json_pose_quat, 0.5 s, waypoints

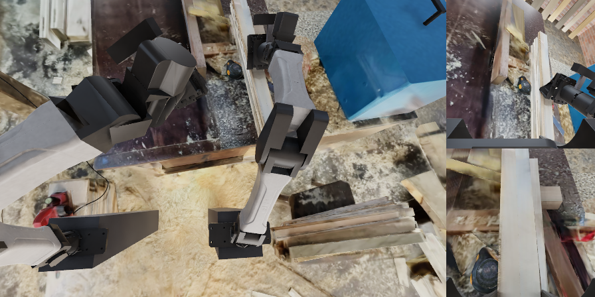R 579 -323 89, 72 10 -69, 14 -99 0, 51. L 361 -113 257, 82 -23 -53, 13 -82 56, 47. Camera 91 -124 655, 28 -12 -95, -3 -99 11
{"right": {"position": [0.579, -0.323, 0.089], "rotation": [0.025, -0.917, -0.065, -0.392], "gripper": 0.051}, "left": {"position": [0.361, -0.113, 0.257], "rotation": [0.231, 0.852, 0.195, 0.428], "gripper": 0.047}}

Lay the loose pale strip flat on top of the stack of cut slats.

{"right": {"position": [0.575, -0.325, 0.057], "rotation": [0.033, -0.923, -0.061, -0.377], "gripper": 0.010}, "left": {"position": [0.360, -0.112, 0.257], "rotation": [0.227, 0.854, 0.197, 0.425], "gripper": 0.046}}
